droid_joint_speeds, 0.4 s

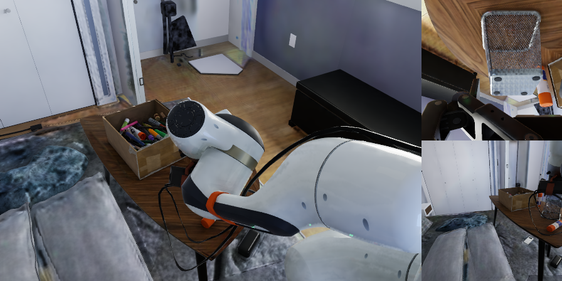R joints -17 -47 35 -160 -11 137 71, 399 20 136, 38 -46 -80, 77 64 0, 88. Camera -141 433 739, 63 -47 -62, -59 -80 1

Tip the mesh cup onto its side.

[0.03, 0.01, -0.03, 0.00, -0.03, 0.00, 0.02, 0.00]
